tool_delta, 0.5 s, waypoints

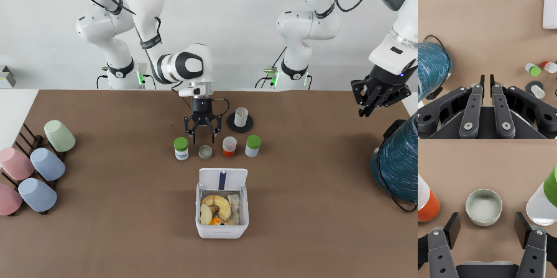R 1 851 612, 6 69 -72, -100 0 -9, 67. L 406 516 474, 1 100 -3, -99 1 13, 12. Camera 889, 2 81 59, 100 -2 0

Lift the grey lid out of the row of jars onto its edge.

R501497530500497501499 L500500500500500500501
